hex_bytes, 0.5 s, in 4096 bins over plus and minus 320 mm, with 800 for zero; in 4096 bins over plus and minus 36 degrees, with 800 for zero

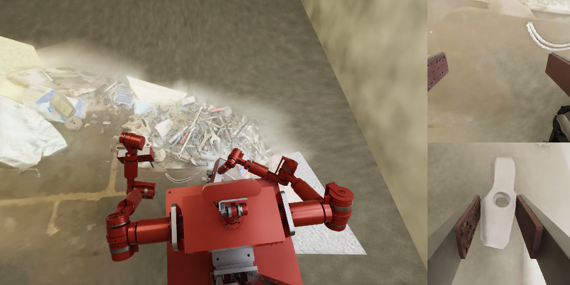R -61 1369 440, -40 91 1, 24 9 97, 32. L -411 1173 457, -1 100 -5, 100 1 9, 94. Camera 1395, -2 89 45, 100 2 0

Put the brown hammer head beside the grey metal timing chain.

8037FE80E8027F78028A7800800800800800800000
